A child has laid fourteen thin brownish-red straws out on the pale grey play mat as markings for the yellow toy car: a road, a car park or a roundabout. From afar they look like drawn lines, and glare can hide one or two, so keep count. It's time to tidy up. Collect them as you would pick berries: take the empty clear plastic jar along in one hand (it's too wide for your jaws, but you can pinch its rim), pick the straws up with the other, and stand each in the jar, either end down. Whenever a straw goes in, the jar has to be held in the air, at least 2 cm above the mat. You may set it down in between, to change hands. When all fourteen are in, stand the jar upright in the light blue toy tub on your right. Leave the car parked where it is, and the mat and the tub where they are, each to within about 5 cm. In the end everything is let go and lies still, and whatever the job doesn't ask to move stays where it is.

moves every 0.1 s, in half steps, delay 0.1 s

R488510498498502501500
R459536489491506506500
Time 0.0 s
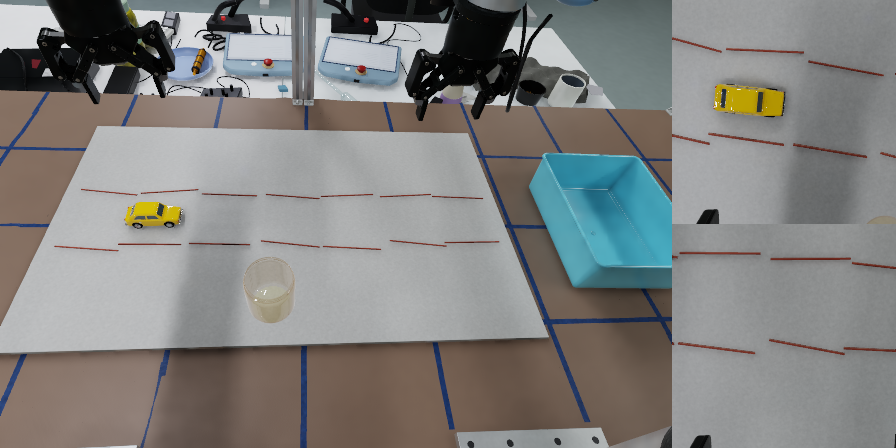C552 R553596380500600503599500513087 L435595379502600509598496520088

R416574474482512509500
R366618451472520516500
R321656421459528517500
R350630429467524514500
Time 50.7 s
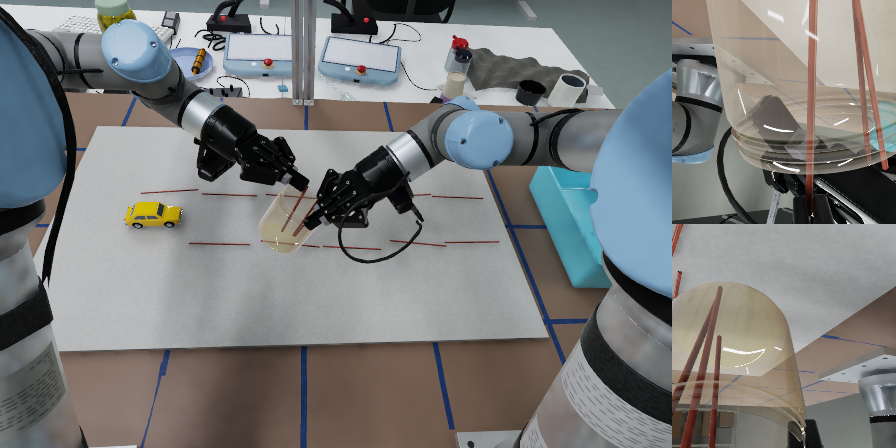C552 R500637358422550462543500410004 L499625370584533457536524590013

L463480521519482563500
L472484516513486549500
L483490511509490533500
L490494506506494519500
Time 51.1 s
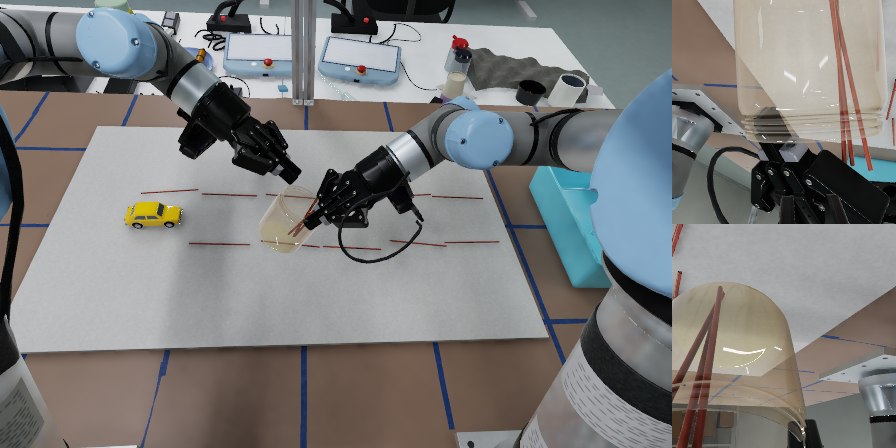C552 R500637358422550462543500410004 L495622372576555465525525594018

L497498503504496509500
hold
hold
hold
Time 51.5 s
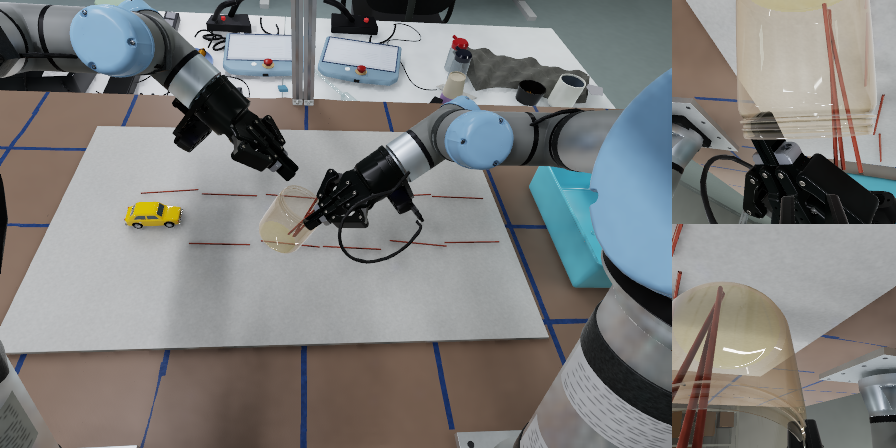C552 R500637358422550462543500410004 L494622373573560468521524595018

hold
L494510502499502503500
L475532512503502512500
L445568529506502526500
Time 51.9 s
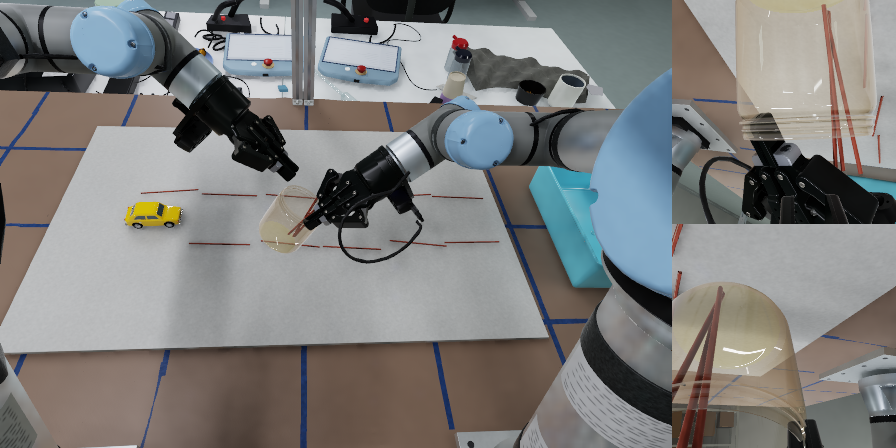C552 R500637358422550462543500410004 L494622373573561468521524595018

L407606553511500543500
L365642576515498559500
L329666600519492572500
L357634584516492560500
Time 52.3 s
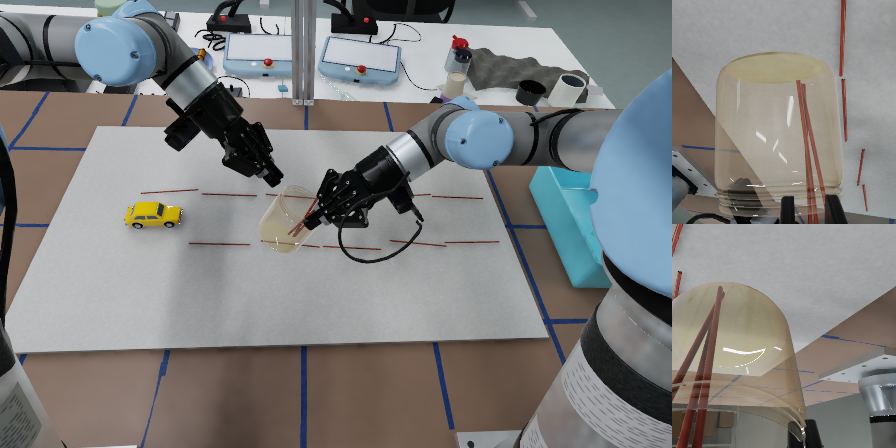C552 R500637358422550462543500410004 L485633378562573471518523596018

L335636597519486568500
L316632609520480572500
L290632622525474578500
L329602600521478563500
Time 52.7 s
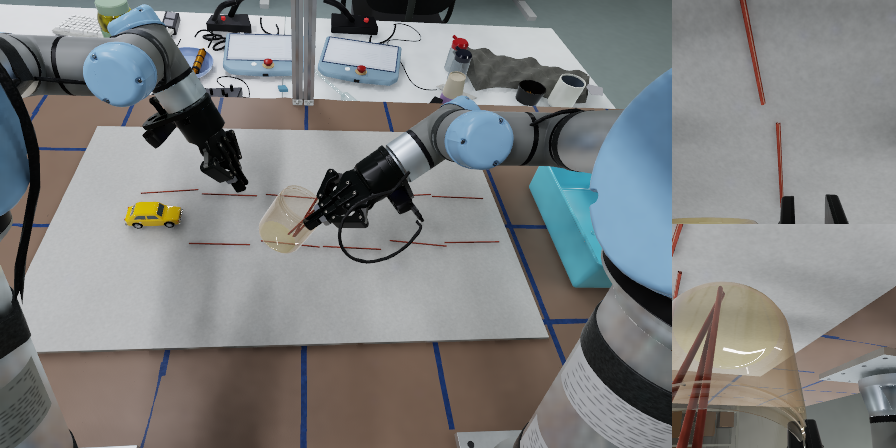C552 R500637358422550462543500410004 L468648388543588479509520598018

L326588599523474562500
L334572591521474558500
L346558582522474554500
L374544566517478543500
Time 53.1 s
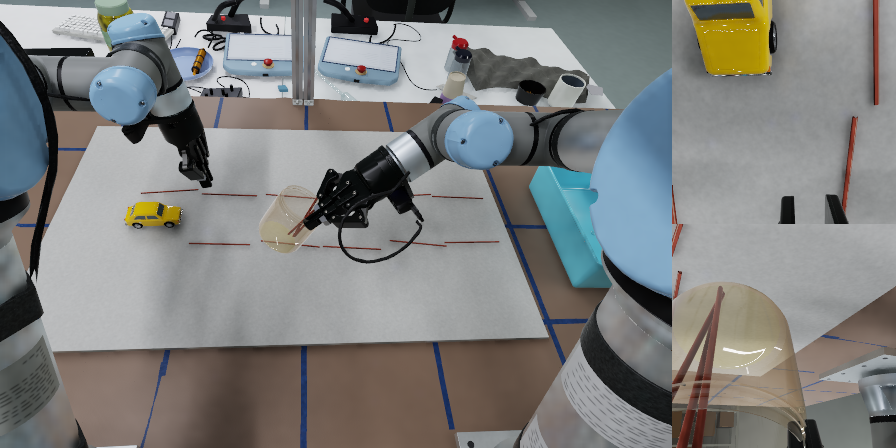C552 R500637358422550462543500410004 L444661402515599493492508599018

L412530544511484528500
L446518526507490517500
L470512512503496507500
L484508504
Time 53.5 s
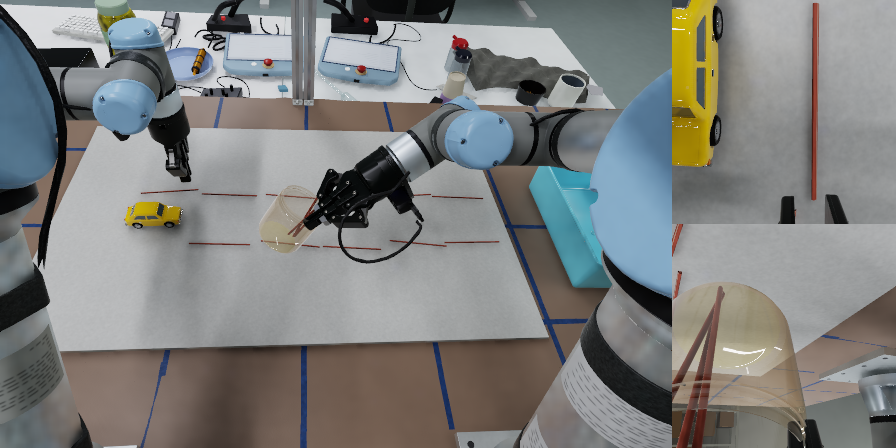C552 R500637358422550462543500410004 L432665409501600500484500599018

L492508501
L496506500
L497506499
L499504498
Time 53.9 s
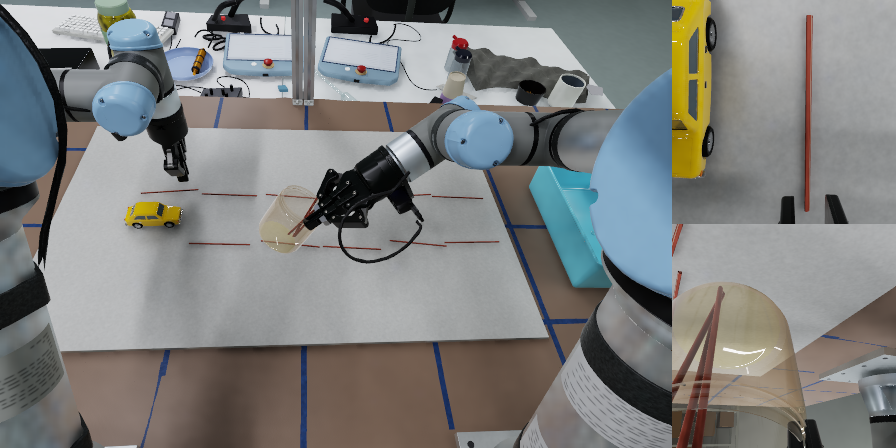C552 R500637358422550462543500410004 L430665409500600500484500599018

hold
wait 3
L505520502
L514560507
L518582508
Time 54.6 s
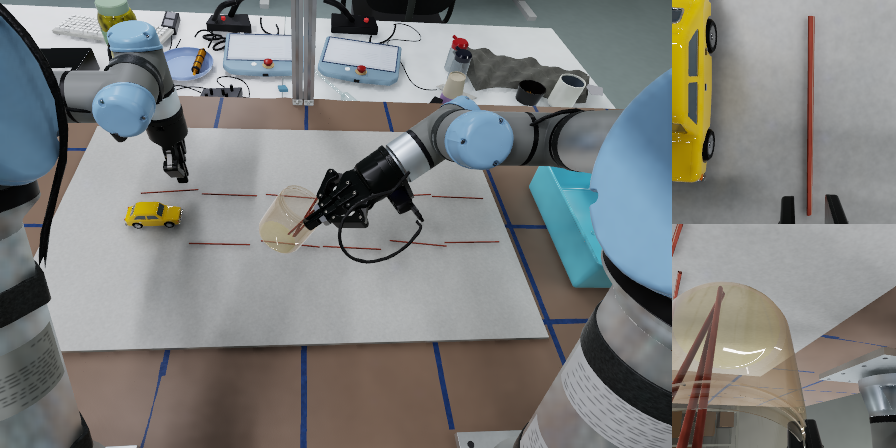C552 R500637358422550462543500410004 L430666409500600500484500599018

L518572508
L513552506
L508530503
L505514502
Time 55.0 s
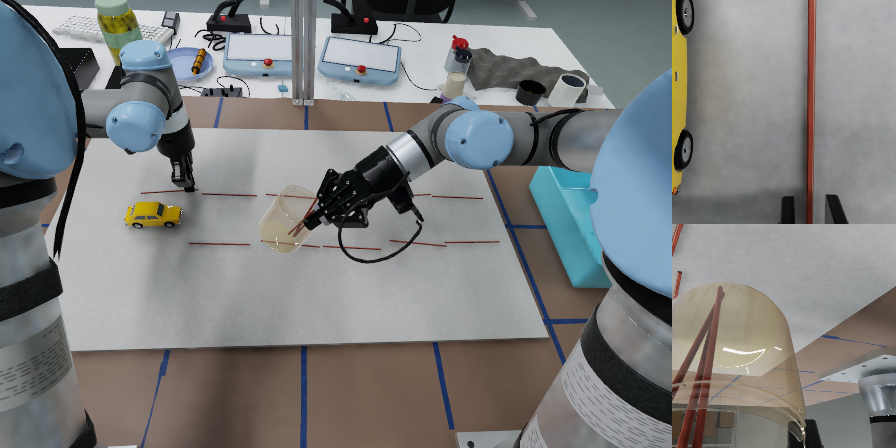C552 R500637358422550462543500410004 L432675410500600500484500599018

L503506501
hold
hold
hold
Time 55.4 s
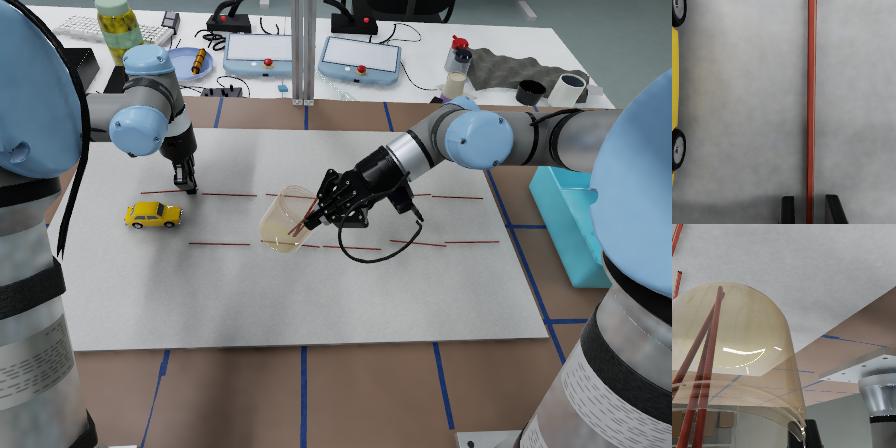C552 R500637358422550462543500410004 L432676410500600500484500599018

hold
L500498500500500500482
L500500500500500500482
L500500500500500500482
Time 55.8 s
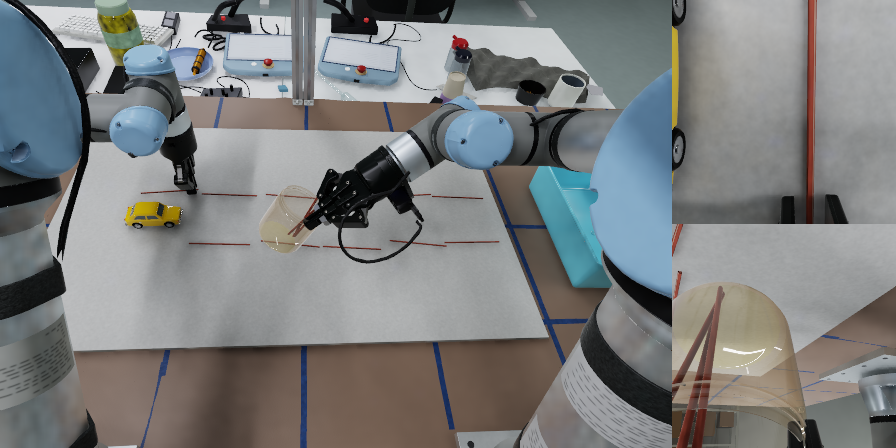C552 R500637358422550462543500410004 L432676410500600500484500599018

hold
L500500500500500500489
hold
L500488500
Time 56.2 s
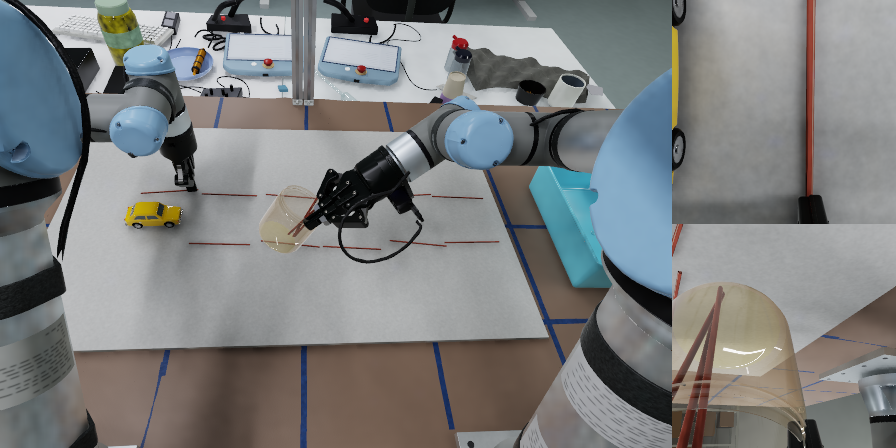C552 R500637358422550462543500410004 L432676410500600500484500599002

L500478500
L500478500
L499480503
L499484503
L499490503
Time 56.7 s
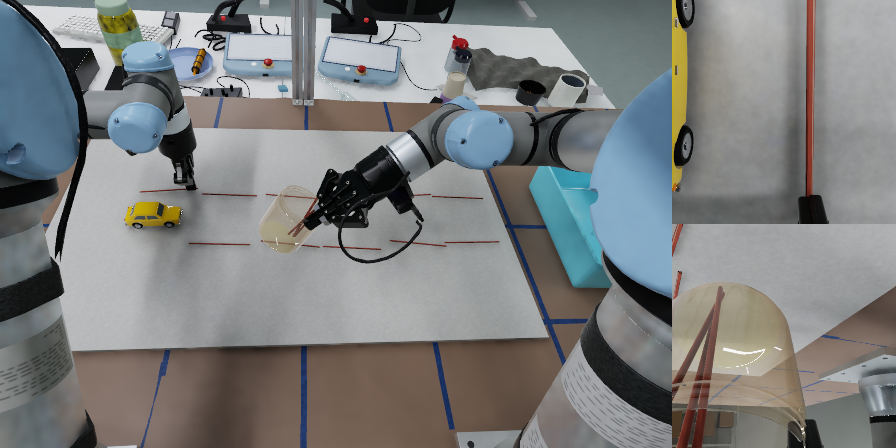C552 R500637358422550462543500410004 L432675410500600500484501599002

L499494503
hold
hold
hold
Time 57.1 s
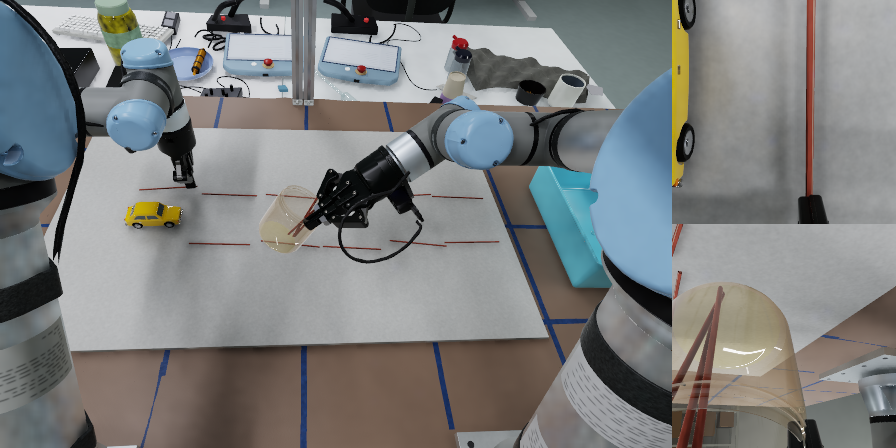C552 R500637358422550462543500410004 L432673410500600500484500599002

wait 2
L506500498
L519496492496504495499
L539488484491508489499
L567476473485514480499
L593460464479520470499
L619444452473526461498
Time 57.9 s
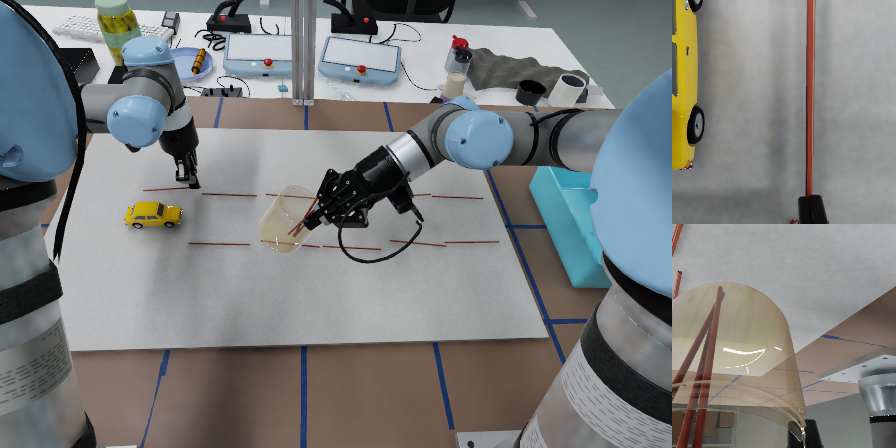C552 R500637358422550462543500410004 L435673409503600498486503599002

L639424439470530454499
L658402427467530446499
L671378416464530439499
L680356407463528435499
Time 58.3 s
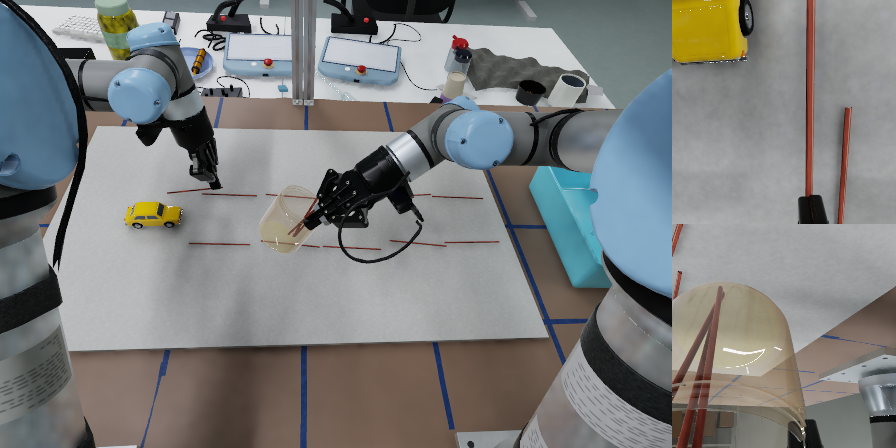C552 R500637358422550462543500410004 L449666403519597486498515599002

L685334403463526431499
L642364425472518447499
L642350425473516444499
L640336426473512444499
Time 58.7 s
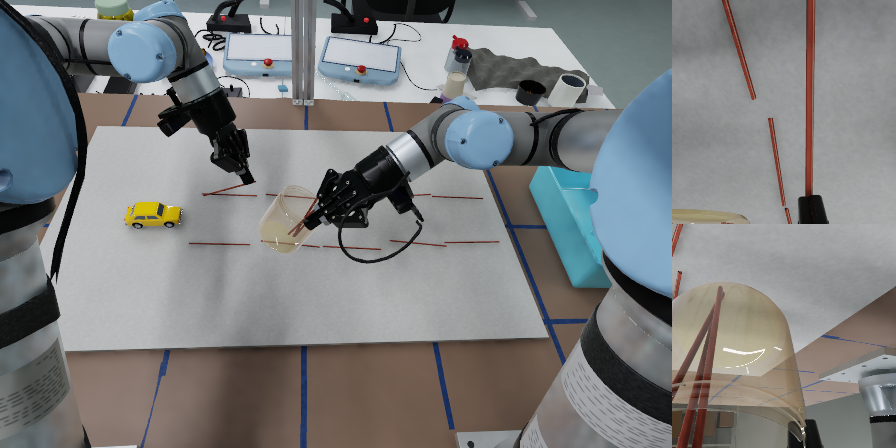C552 R500637358422550462543500410004 L472647391543584467517529594002

L648314423471508440499
L652296423470504437498
L617338442478502451498
L610336447479498454499
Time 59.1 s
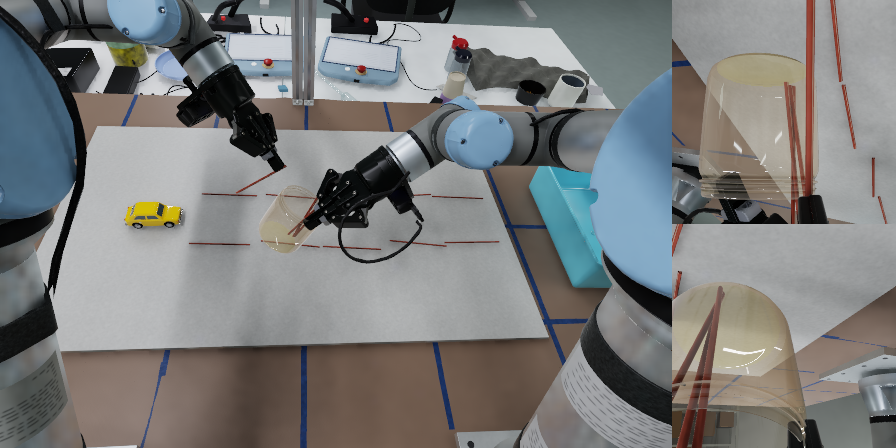C552 R500637358422550462543500410004 L490626383560567456529534590002

L602338452480496456499
L599334456481494458499
L594338460482492460499
L582354467483490464499
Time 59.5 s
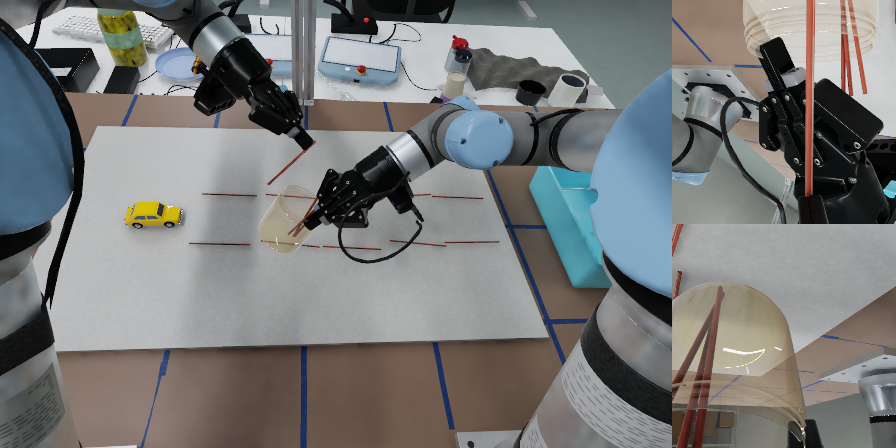C552 R500637358422550462543500410004 L501609377570553452534535587002

L567378473488490470499
L548410480491492478499
L532442487495496487499
L519466492497498493499
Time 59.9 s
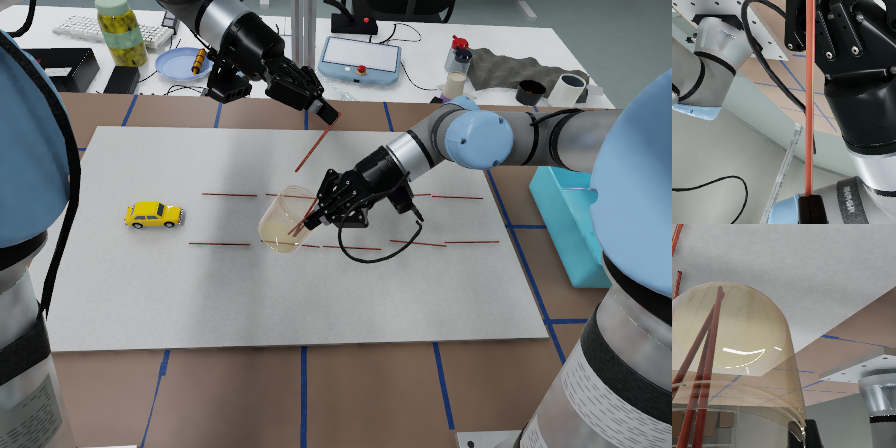C552 R500637358422550462543500410004 L510592374579538452535536586002

L511482495
L506490498
L504494498
L501496497
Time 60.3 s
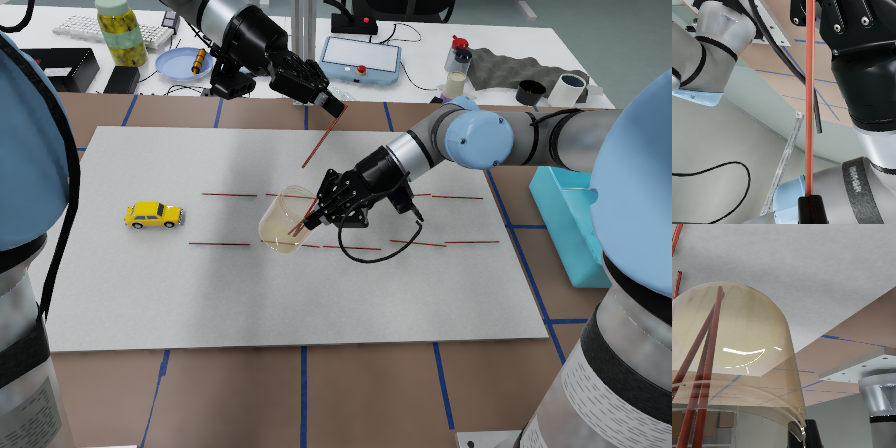C552 R500637358422550462543500410004 L512589373580536452536536586002

L501498497
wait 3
L494518502501500497499
L482566503503500490499
L462626502504502483499
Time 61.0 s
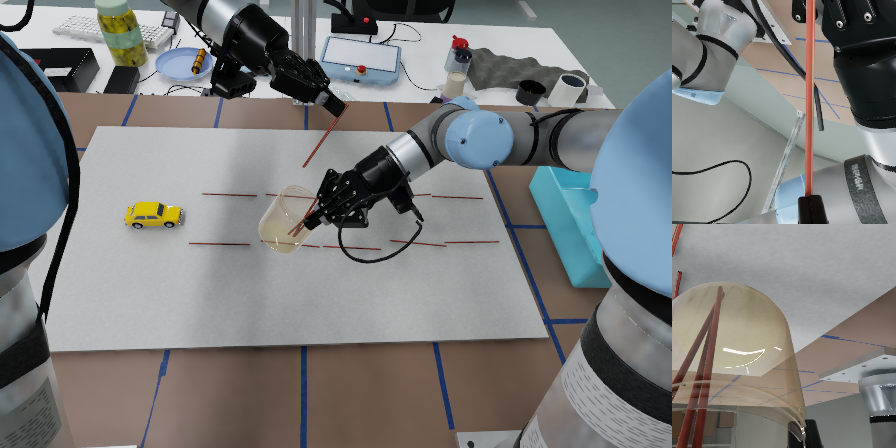C552 R500637358422550462543500410004 L512589373580535452536535586002

L443684497507500475499
L434718486509500468499
L433718473511498468499
L444680469508498473499
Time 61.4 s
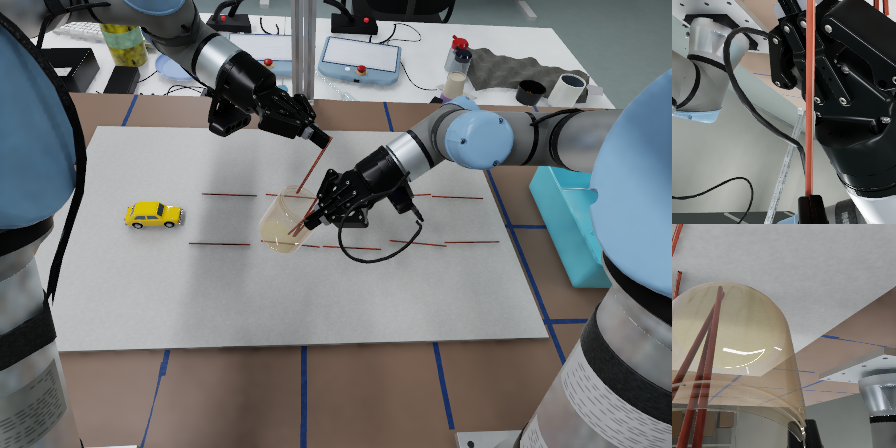C552 R500637358422550462543500410004 L508604373582531452539531587002

L462626475505498481499
L475578482504498488499
L487542490501500493499
L492522497
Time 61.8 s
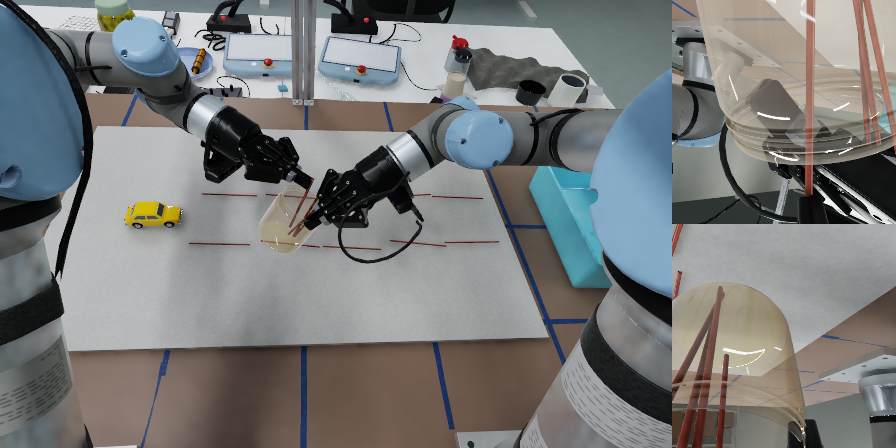C552 R500637358422550462543500410004 L501624369586523454541523588002

L496514500
L496508500
L497506499
L498504501
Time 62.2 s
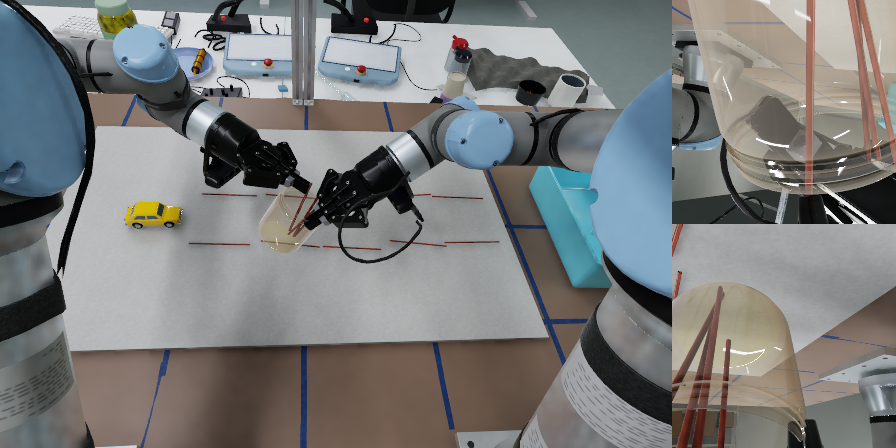C552 R500637358422550462543500410004 L501626369586522454542522588002

hold
hold
hold
hold
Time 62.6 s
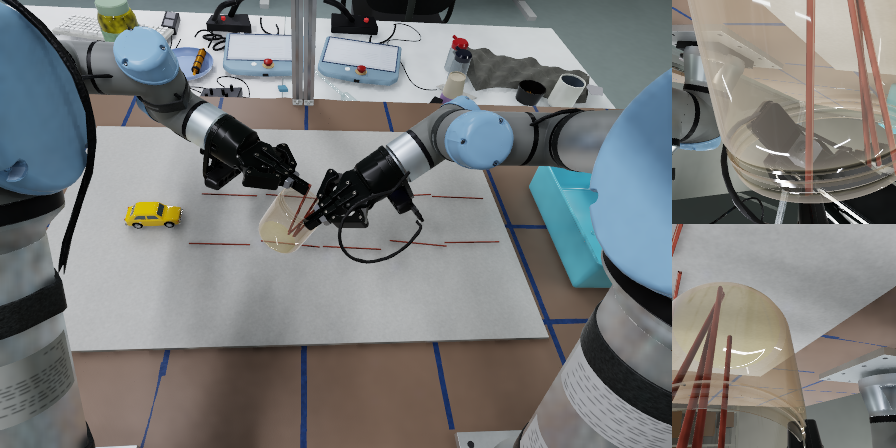C552 R500637358422550462543500410004 L501626369586522454542522588002

hold
L493492505507496517517
L484488509513494532517
L475482512517490547517
L470478517521488556517
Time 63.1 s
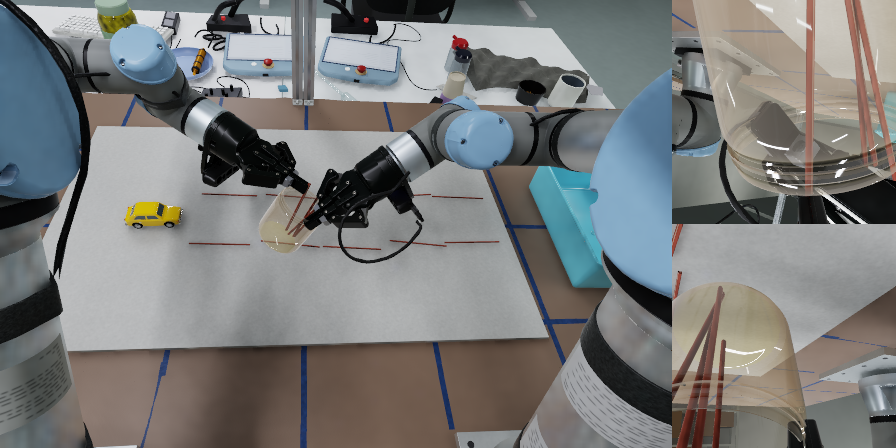C552 R500637358422550462543500410004 L500626369585525454541523588002

L464476519522488560511
L465476521523486562500
L465474521526486563500
L463474521526486563500
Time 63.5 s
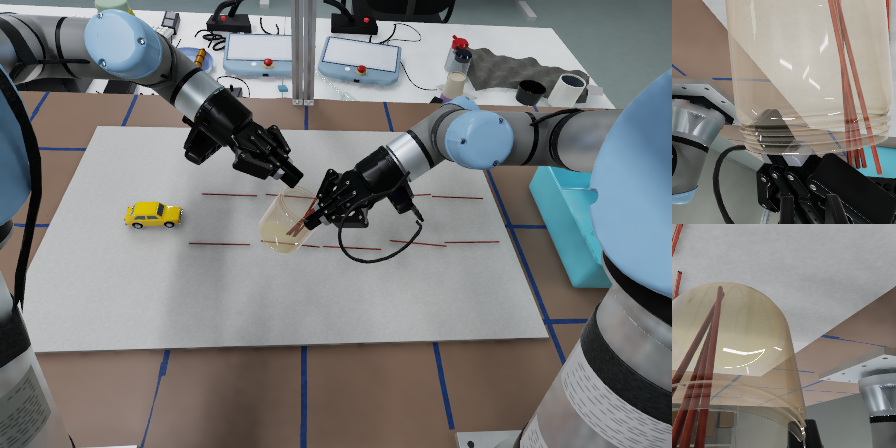C552 R500637358422550462543500410004 L496624371577551462530524592019

L472480516520490548500
L480486510514492533500
L490490506508496519500
L496494502504498509500
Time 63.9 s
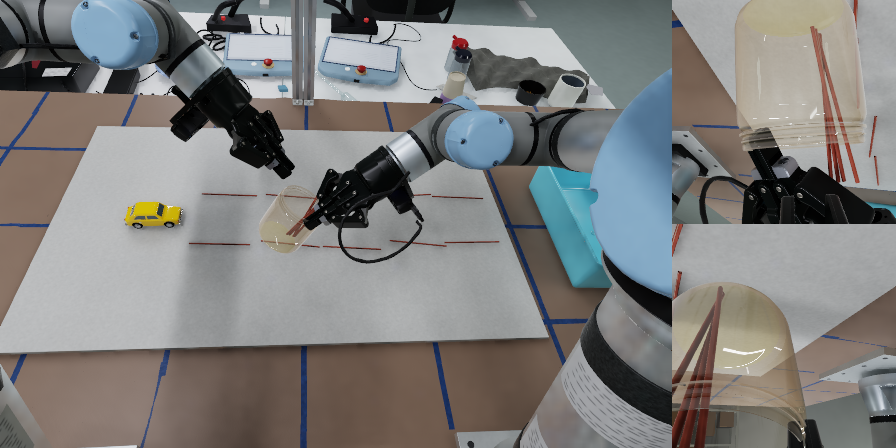C552 R500637358422550462543500410004 L492621374566569470521522595018

hold
hold
hold
hold
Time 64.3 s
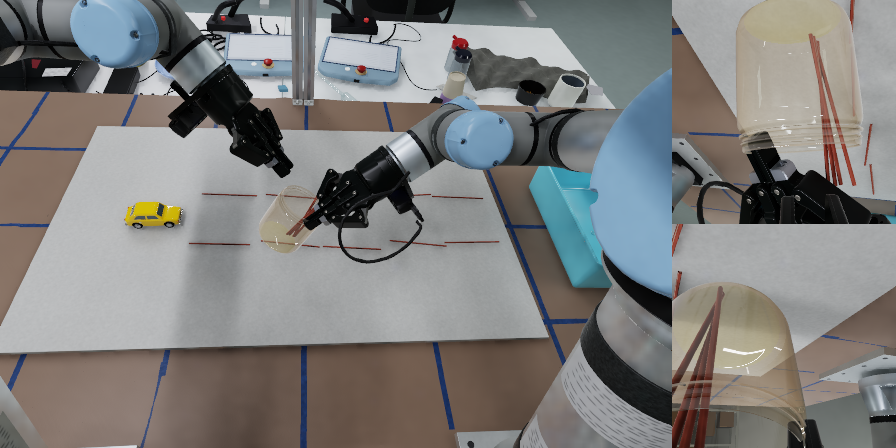C552 R500637358422550462543500410004 L492621374564572471519521596018

L495512504502500504500
L480548521505502517500
L456598546509502537500
L429652576513500557500
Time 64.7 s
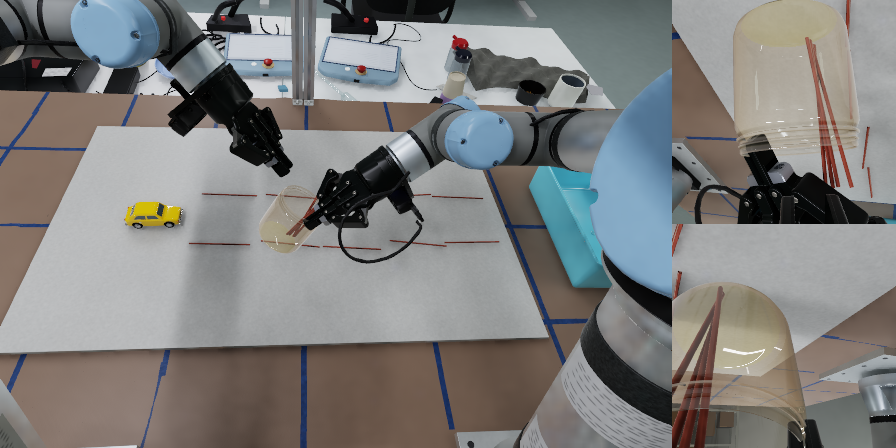C552 R500637358422550462543500410004 L491622375562574472519520596018

L404692610520496576500
L385708637529490587500
L407664616524490570500
L401654624529486570500
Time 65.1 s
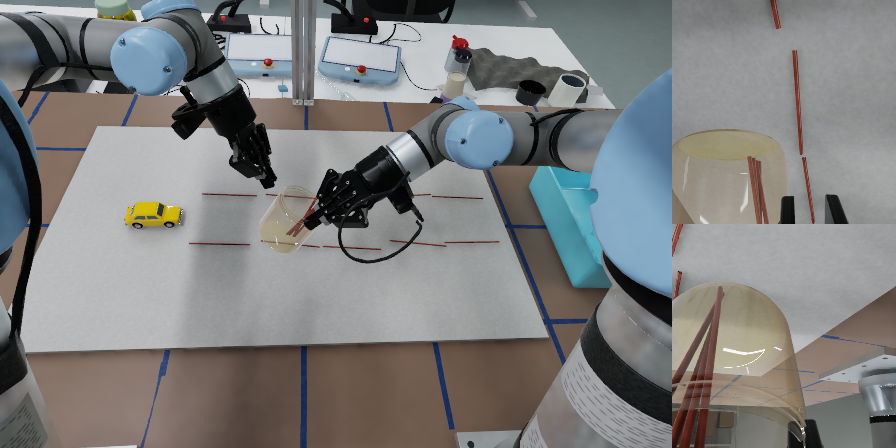C552 R500637358422550462543500410004 L481643386538590479513518598018

L404636625532482567500
L409620621532480563500
L427594601527482551500
L449564570521486535500
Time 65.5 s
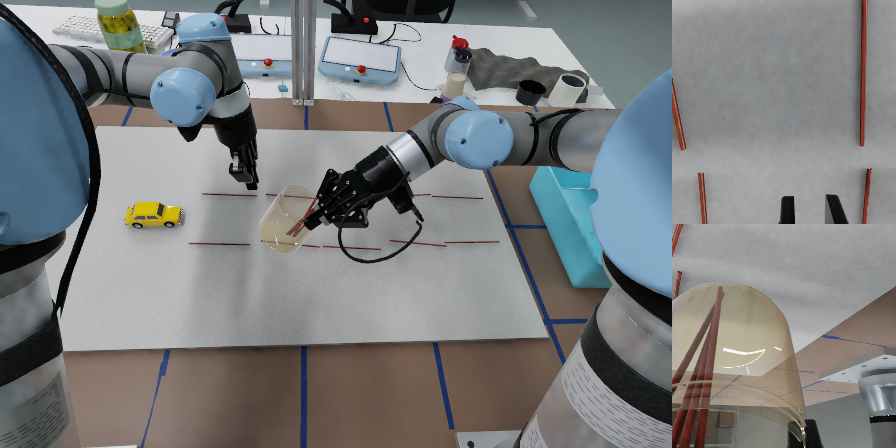C552 R500637358422550462543500410004 L469659401512599493503507600018

L469540541513492521500
L485524521506496510500
L493514509502498506500
L497510503
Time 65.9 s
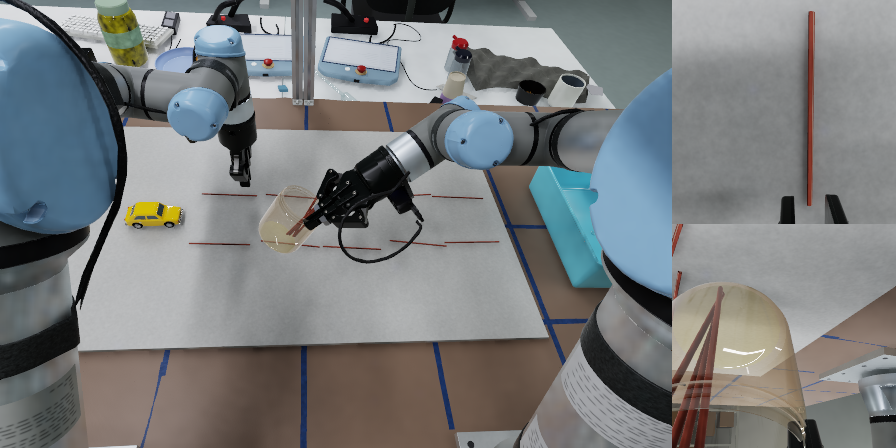C552 R500637358422550462543500410004 L465664407501600500498500600018

L498508501
L498506501
L499504498
hold
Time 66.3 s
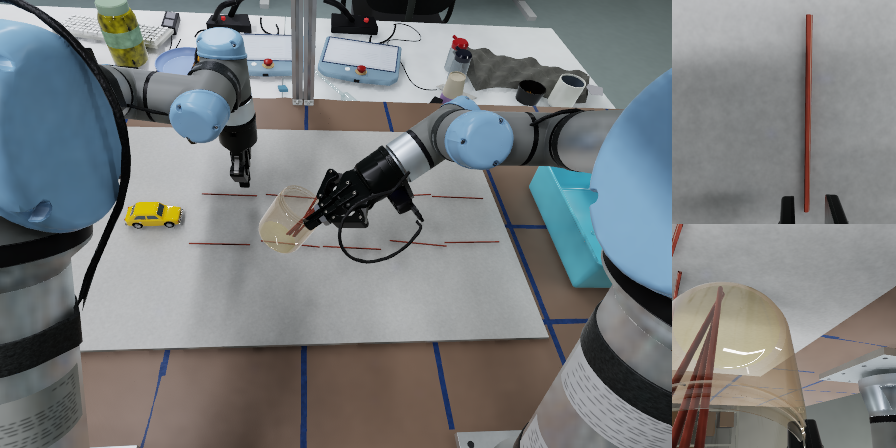C552 R500637358422550462543500410004 L464665408500600500497500600018

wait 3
L509522501
L523562504
L532582504
L529572503
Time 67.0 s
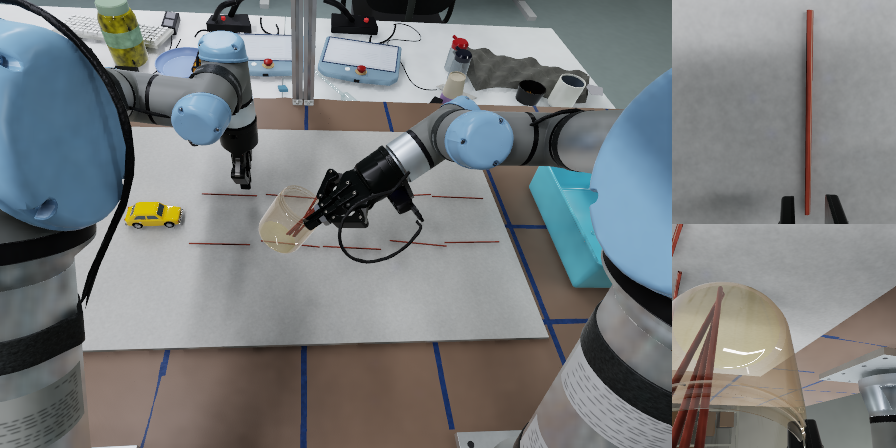C552 R500637358422550462543500410004 L465668408500600500498500600018

L522552502
L513530501
L507516501
L503506501
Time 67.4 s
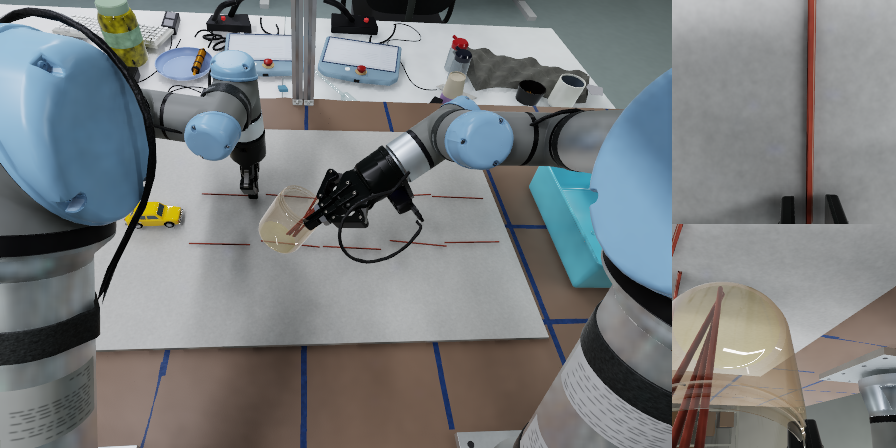C552 R500637358422550462543500410004 L468675408500600500498500600018

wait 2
L497496499
L497496499
L497496499
L497496499
L497496499
L497496499
L497496499
L497496499
L497496499
L497498499
L497498499
L497498499
L497498499
L497498499
L497498499
L497498499
L497498499
L497498499
L497498497
L497498497
L497498499
L497498497
L497498497
L497498497
L497498497
L497498497
L497498497
L497498497500500500482
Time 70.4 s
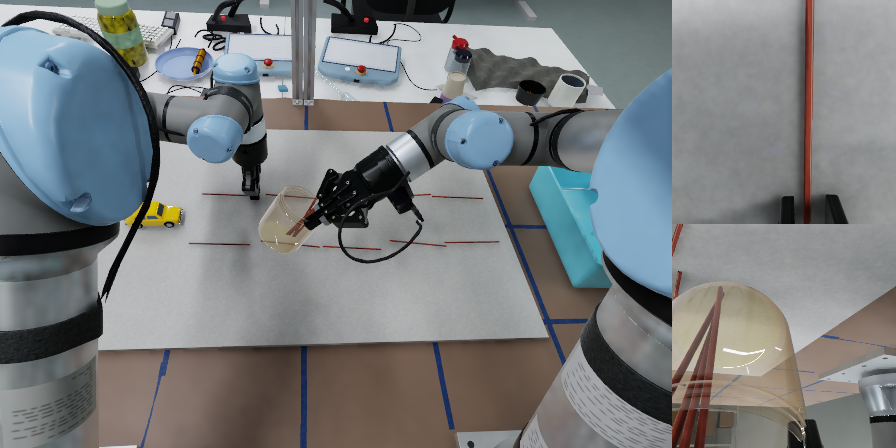C552 R500637358422550462543500410004 L469676408500600500498500600018

L497498497500500500482
L497498497500500500482
hold
L497494497498500501488
